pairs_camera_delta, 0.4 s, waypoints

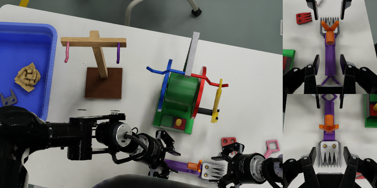R 208 218 954, -50 22 84, 19 -92 35, 61. L 97 199 965, 64 39 66, -20 92 -35, 48. Camera 1034, 0 -36 -93

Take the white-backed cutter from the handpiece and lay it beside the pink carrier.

R: position x=-5 y=+4 z=+10 rotation rx=-0.2 ry=-0.2 rz=-0.4 grip=+1 | L: position x=+0 y=+1 z=+0 rotation rx=-0.2 ry=-0.4 rz=+0.4 grip=+1
